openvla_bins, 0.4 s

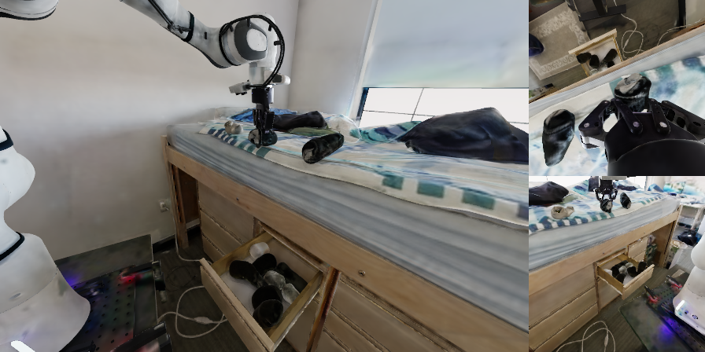R -8 -146 657, -1 92 40, -39 -37 84, 46. Camera 120, 6 -92 -39

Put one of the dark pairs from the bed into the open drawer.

126 110 117 128 128 128 17
